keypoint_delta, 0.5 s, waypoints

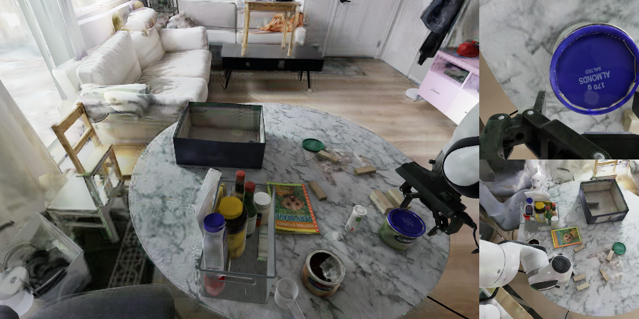R 490 525 420, -1 100 1, -29 -1 96, 89. Camera 597, 3 63 78, 100 -5 0

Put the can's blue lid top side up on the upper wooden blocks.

R469504496501499503502500494
